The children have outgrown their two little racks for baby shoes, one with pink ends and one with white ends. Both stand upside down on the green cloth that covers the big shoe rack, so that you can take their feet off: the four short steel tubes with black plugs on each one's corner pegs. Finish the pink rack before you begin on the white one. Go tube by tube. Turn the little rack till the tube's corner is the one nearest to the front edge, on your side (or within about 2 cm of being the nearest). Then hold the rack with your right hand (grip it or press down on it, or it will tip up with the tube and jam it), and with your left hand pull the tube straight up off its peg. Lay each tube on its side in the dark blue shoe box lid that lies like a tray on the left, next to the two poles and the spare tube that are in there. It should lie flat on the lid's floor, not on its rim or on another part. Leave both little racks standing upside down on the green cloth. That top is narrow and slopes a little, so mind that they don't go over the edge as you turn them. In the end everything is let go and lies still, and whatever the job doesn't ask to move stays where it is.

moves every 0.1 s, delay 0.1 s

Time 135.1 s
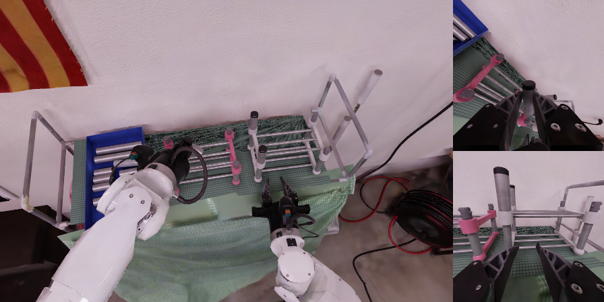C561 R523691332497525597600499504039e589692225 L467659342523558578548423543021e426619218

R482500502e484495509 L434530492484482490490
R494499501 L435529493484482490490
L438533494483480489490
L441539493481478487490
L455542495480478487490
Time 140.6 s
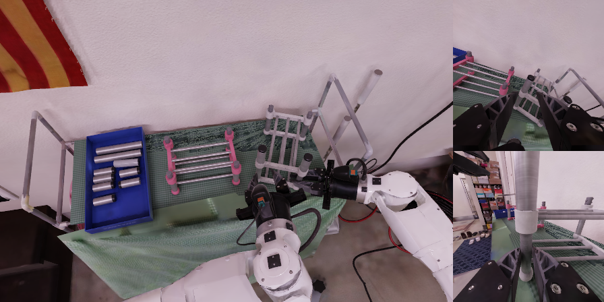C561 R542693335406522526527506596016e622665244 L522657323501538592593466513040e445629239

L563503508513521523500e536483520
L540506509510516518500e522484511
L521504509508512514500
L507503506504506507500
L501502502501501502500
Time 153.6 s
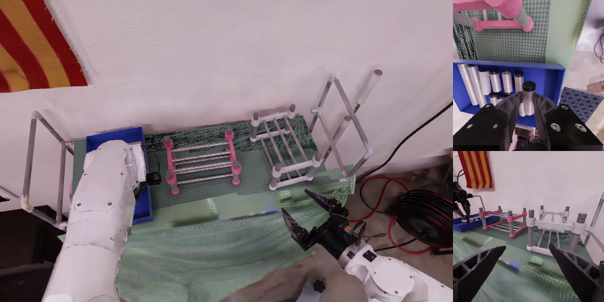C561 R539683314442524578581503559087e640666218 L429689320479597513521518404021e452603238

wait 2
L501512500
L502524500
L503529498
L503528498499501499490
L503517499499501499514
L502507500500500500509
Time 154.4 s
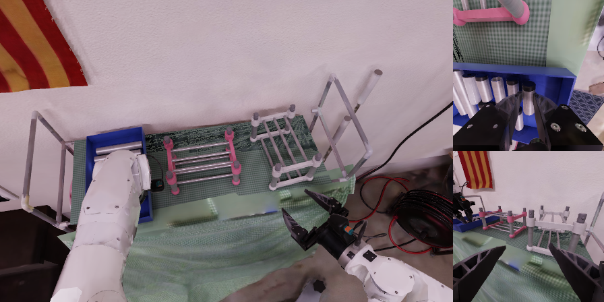C561 R539683314442524578581503559087e640666218 L429699320479597513520518404021e452606239

L502500502500500500507
L502499501
L502483501
L502468500
L501446499
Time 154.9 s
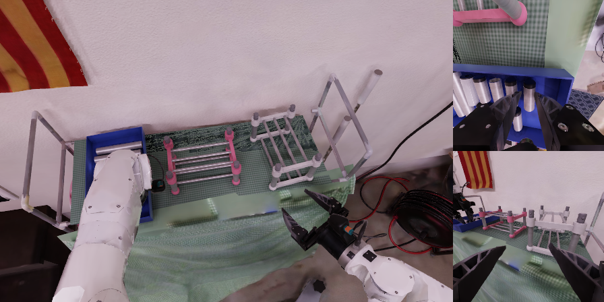C561 R539683314442524578581503559087e640666218 L430695320479597512520517404030e452603237

L500435496
L501436483502500500540
L504445469502500500540
L504461465501500500540
L504471470501500500526
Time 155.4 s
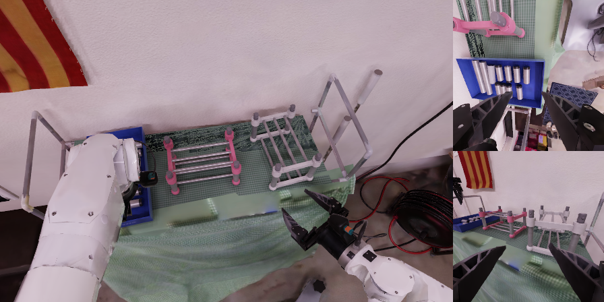C561 R539683314442524578581503559087e640666218 L432668310479597513520518404074e450588227

L502486482500500499514
L500494494
hold
hold
hold
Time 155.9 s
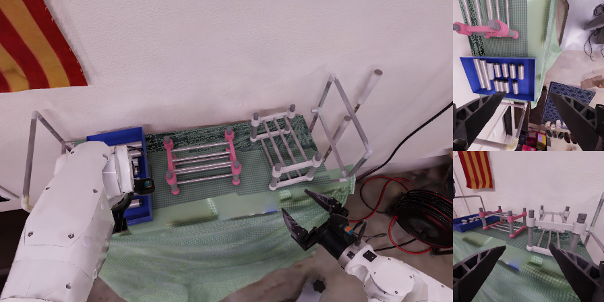C561 R539683314442524578581503559087e640666218 L432665306480597514520518404087e448583221

hold
hold
hold
hold
hold
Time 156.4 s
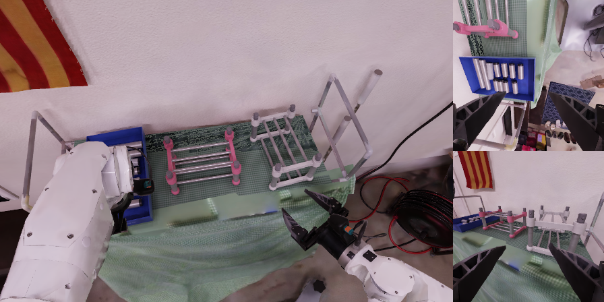C561 R539683314442524578581503559087e640666218 L432665306480597513520518404087e448583221

hold
hold
hold
hold
hold
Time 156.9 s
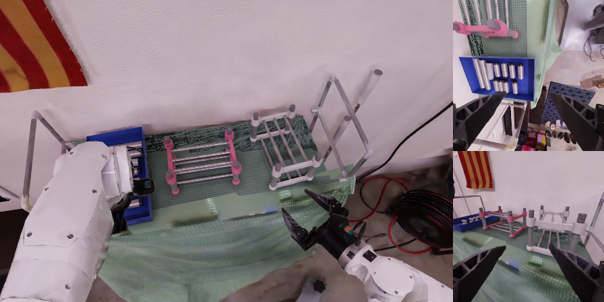C561 R539683314442524578581503559087e640666218 L432665306480597513520518404087e448583221

done
